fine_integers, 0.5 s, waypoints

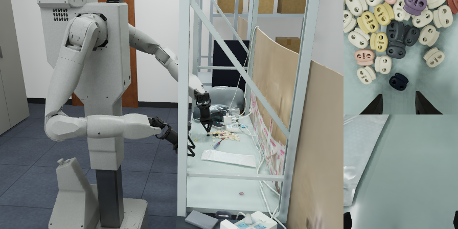R 499 -231 94, 83 0 -56, 1 -100 1, 89. L 572 162 40, 17 3 -98, 17 -99 0, 29. Base. Camera 543 -1617 782, -10 93 -34, 99 10 0
49939,-23120,9401,27745,148,14718,8935,57220,16177,3974,-31000,-2621,-2725,2908,0,0,0

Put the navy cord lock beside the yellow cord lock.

49938,-23124,9400,27742,140,14715,8930,57945,16293,3294,-31022,-2746,-2834,2920,-27,-3,0
